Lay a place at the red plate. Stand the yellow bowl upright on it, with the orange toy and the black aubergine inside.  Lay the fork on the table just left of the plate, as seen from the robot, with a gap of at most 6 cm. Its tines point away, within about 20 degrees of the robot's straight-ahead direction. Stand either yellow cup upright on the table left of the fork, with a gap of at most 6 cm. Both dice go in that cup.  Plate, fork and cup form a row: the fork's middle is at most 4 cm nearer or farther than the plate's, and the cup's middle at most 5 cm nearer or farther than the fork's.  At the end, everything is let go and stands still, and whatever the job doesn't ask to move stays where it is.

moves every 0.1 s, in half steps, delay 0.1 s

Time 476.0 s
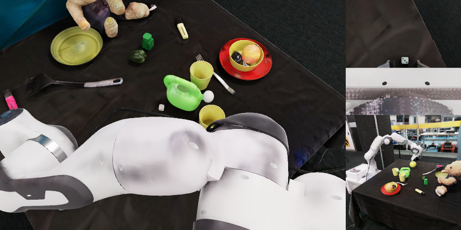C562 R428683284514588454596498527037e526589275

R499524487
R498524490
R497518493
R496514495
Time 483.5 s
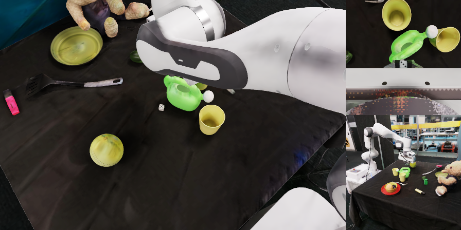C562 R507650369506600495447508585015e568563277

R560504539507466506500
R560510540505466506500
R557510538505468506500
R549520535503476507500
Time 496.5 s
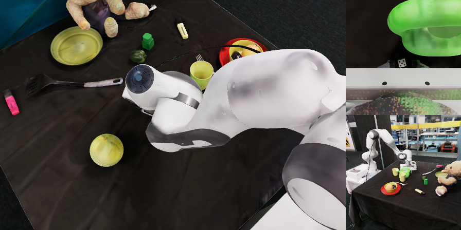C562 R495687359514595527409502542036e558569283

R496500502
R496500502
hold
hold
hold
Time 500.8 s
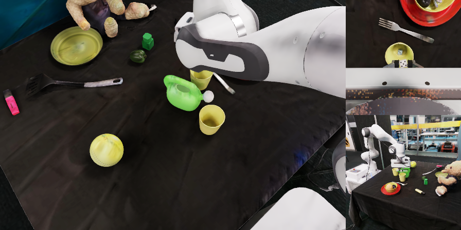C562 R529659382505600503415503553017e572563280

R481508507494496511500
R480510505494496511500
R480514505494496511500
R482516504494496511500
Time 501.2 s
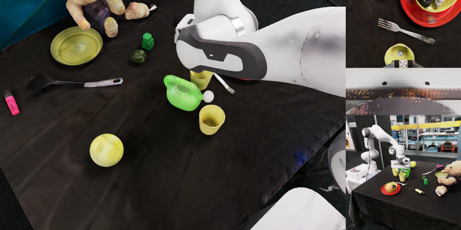C562 R529661383505600502415503553017e571564281

R482514504493496510500
R483508501495496509500
R483502501496494511500
R483498501496496511500
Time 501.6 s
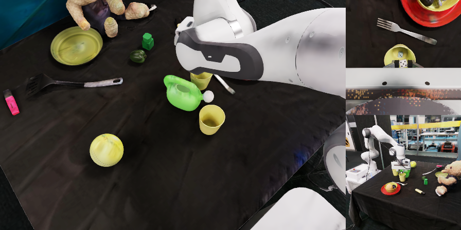C562 R529664383505600502415503553017e571564283

R482496499495496509500
R484496499495496509500
R484496499495496509500
R485496500495496509500
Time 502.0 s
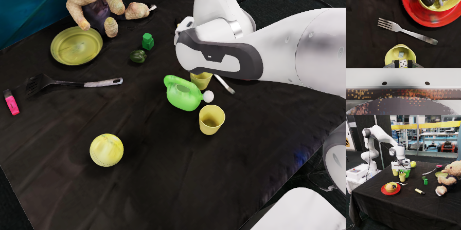C562 R528664383504600502415502552017e571564283

R487496501496498506500
R492496502
R496498500
hold
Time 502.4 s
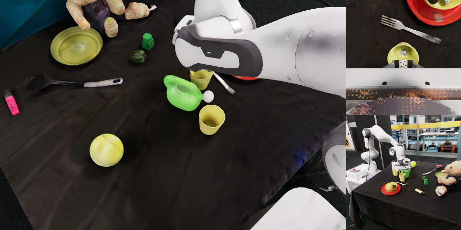C562 R527663383500600501414500551017e571564283

hold
hold
hold
hold
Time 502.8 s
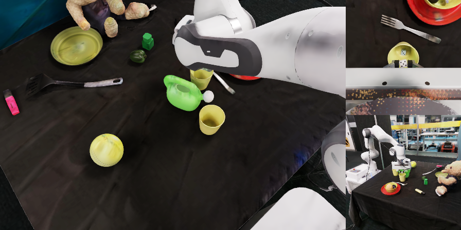C562 R527663383500600500414500551017e571565283

hold
R499516498
R500534500
R500532500
R500538500
R498536501
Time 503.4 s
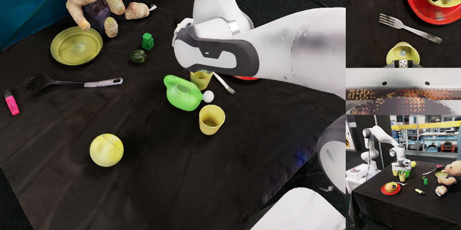C562 R527666383501600499414501551017e570566285

R500534500
R500528500
R501524497
R501522497
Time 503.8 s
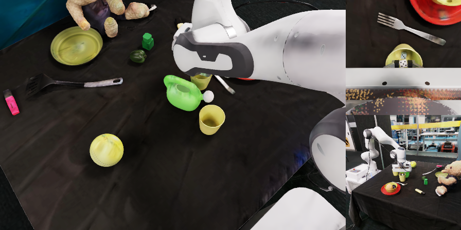C562 R526671384501600498414502551017e569567287

R503522497
R502522495
R502522495
R502518495
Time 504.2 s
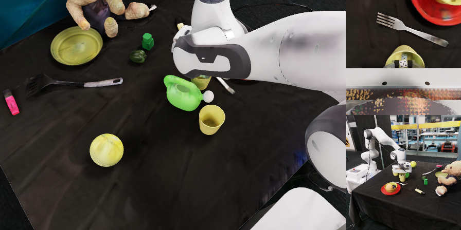C562 R526674384501600498414502551017e569568288

R503512492
R503506492
R503504492
R503502492
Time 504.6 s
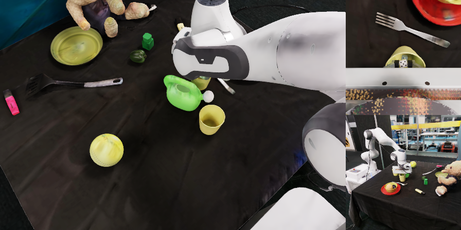C562 R526675384501600498414502551017e568568289

R503502492
R503502492
R505500491
R503496492
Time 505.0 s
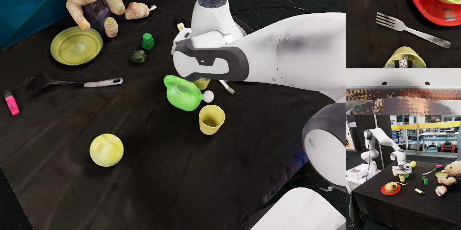C562 R526676384500600500414501551017e568568289

R503494492
R502492495
R502490495
R501492497
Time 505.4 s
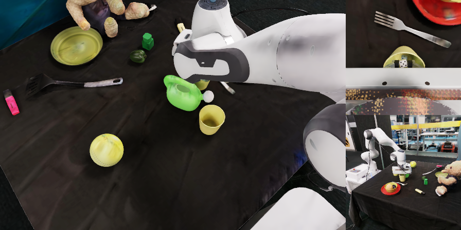C562 R526676383500600500414500551017e568568289

R501496497
hold
hold
hold
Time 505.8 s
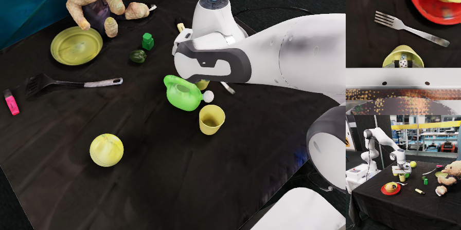C562 R527675383500600500414500551017e569567288

hold
hold
R499502503500500500514
R499502503500500500506
hold
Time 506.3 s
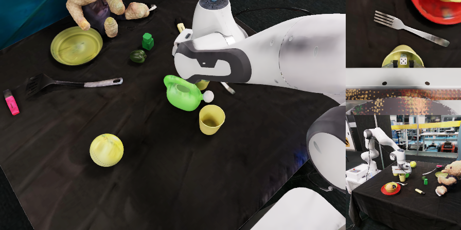C562 R527675383500600500414500551024e569567288

hold
hold
hold
hold
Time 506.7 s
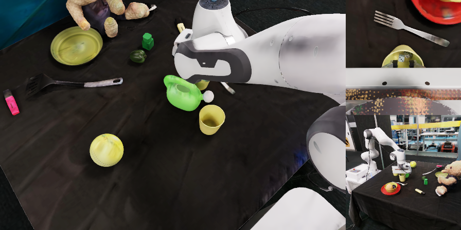C562 R527675383500600500414500551023e569567288

R499482503
R499460503
R501426502
R500396500
R509384481
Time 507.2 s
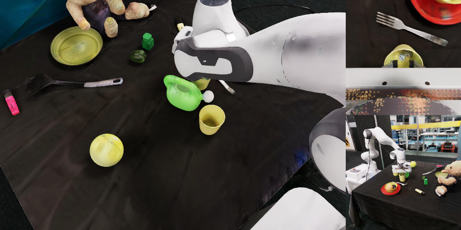C562 R527671383500600500414500551023e570566286

R518386463
R526418446500500500540
R531450439500500500540
R531476437497500499540
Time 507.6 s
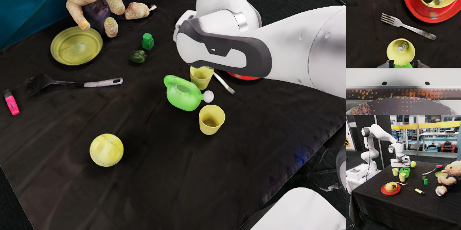C562 R528656380500600501414499551048e573562278

R529490443497500499523
R525494453497500499509
R520492462
R518490467
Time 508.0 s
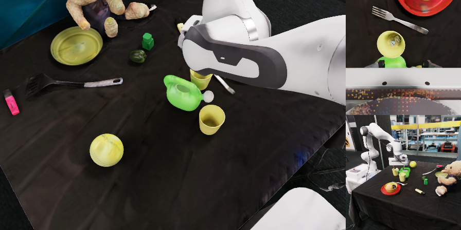C562 R531654373501600500414501551079e575559272

R518490472
R516490473
R516490473
R515490475
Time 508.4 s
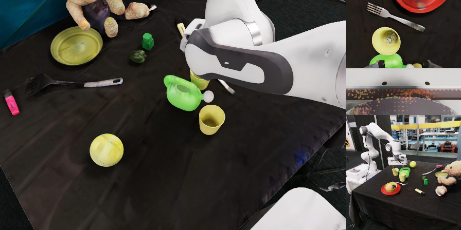C562 R532654370501600499414501551079e577558269

R511490482
R509490487
R507492492
R507492492
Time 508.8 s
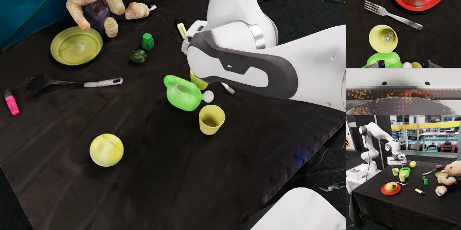C562 R533654368501600499414501551079e577558267

R506494493
R506494495
R505494496
R504496498
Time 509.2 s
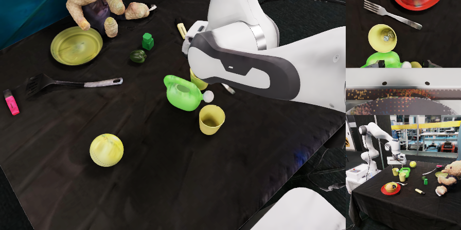C562 R533653367501600500414501551079e578557266

hold
hold
hold
R501502502
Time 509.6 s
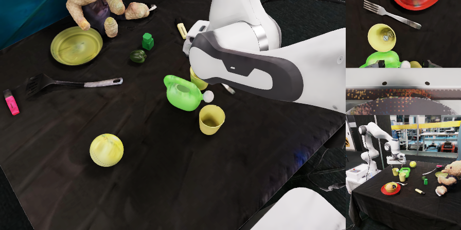C562 R534652367500600500414501551079e578557266

hold
hold
hold
hold
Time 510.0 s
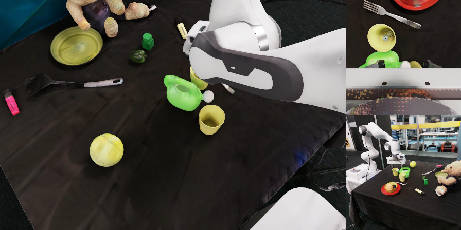C562 R534653367500600500414501551079e578557266

hold
hold
hold
hold
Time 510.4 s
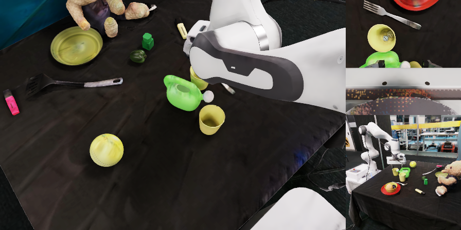C562 R534652367500600500414500551079e578557266

hold
hold
hold
hold
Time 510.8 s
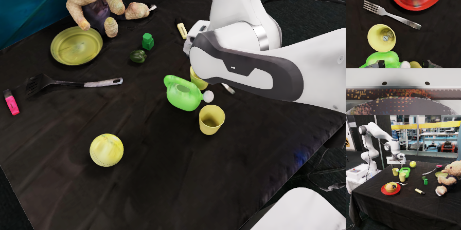C562 R534653367500600500414500551079e578557266

done
